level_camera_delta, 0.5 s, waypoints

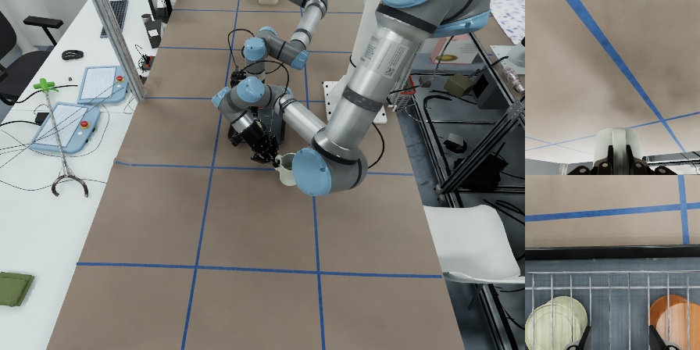R -29 962 1009, 0 100 0, 11 0 99, 70. L 51 916 679, 63 64 -44, 58 0 82, 17. Camera 1008, 0 83 56, 100 0 0

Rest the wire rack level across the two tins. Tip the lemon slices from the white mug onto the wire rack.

R501501498500500500487 L500500500500500500483
